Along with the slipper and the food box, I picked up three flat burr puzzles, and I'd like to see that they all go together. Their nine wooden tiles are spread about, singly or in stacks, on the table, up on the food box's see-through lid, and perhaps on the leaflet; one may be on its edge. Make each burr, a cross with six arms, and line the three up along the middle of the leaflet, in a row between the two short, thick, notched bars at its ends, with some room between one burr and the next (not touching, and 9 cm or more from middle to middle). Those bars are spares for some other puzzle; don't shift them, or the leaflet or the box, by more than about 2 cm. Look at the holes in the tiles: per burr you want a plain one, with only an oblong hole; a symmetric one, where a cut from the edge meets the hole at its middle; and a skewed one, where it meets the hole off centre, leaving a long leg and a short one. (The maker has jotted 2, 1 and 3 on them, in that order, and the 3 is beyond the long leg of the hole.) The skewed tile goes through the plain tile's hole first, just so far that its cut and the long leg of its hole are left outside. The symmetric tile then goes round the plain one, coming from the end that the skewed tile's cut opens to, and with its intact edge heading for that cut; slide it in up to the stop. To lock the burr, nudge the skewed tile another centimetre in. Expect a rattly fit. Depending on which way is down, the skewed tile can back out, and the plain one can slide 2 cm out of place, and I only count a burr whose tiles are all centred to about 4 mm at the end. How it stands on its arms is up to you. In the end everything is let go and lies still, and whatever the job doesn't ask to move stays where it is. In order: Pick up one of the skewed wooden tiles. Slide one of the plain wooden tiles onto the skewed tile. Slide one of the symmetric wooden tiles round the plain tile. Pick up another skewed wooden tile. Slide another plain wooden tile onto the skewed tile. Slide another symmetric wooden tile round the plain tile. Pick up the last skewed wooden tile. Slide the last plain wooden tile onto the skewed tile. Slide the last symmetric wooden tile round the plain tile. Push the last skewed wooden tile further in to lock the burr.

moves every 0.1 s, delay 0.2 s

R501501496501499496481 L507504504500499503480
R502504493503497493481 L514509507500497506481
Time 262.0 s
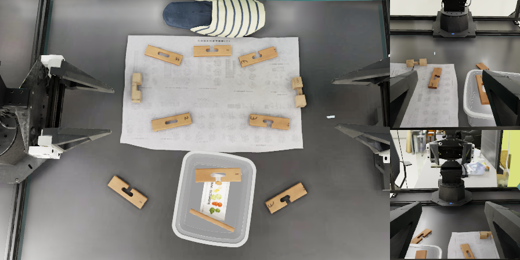C577 R549616284401487503503501600061 L468627284599510499500497400061

R504514486503495489489 L517513510500496510489
R505522480503492488500 L517515511499496512500
R504522480502492489500 L514513509498497511500
R505528481502492488500 L513511508498498511500
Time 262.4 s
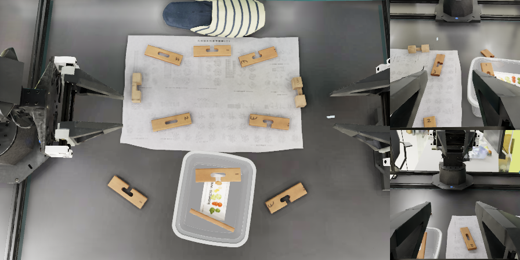C577 R550621282400498500500498600042 L472634286598521501502497400042

R505535482503492487500 L513512508498498512500
R505534483503493487500 L513510508498498512500
R505535482503492487500 L513511509498498512500
R505539482504492485500 L513514509497498513500
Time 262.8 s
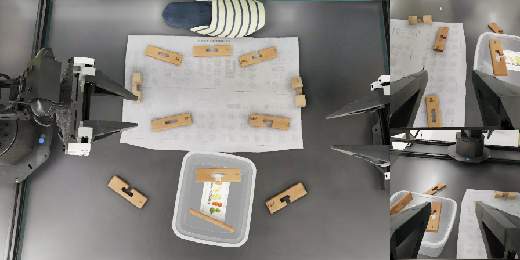C577 R552631276401513492491496600042 L476642288592538503505497400042

R505534484503493487500 L512511508497498511500
R505535484504493486500 L513513508496498512500
R505538483504492484500 L515515508497498514500
R504530486503493487500 L512511508498498511500
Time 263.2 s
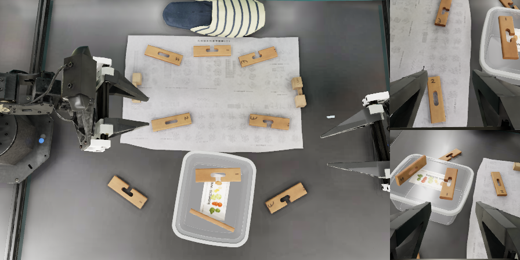C577 R553643271405529485483495598042 L479650290584555503507496400042

R505531486503493485500 L513513509498498512500
R505535486504493483500 L515517510498497515500
R504526487503494487500 L512511508498497510500
R503524487503494487500 L512512508498498511500
